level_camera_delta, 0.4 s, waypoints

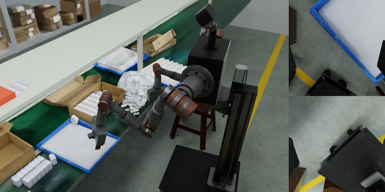R 94 1202 1636, 0 100 -1, 93 1 36, 72. L -272 1077 1108, -23 97 7, -32 -15 93, 72. Base. Camera 1286, 0 56 83, 100 0 0

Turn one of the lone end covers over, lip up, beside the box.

R499500501500500500500 L500500500500500500500 B519507500
